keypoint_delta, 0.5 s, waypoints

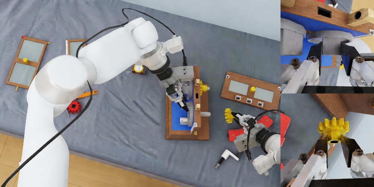R 307 1309 364, -39 67 62, -44 -73 51, 20. L 144 1256 381, 49 73 -47, -2 -53 -85, 26. Camera 1417, 0 95 32, 100 0 0

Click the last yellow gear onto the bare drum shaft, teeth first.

R505509490415413514451437494 L500500500501514522499486478
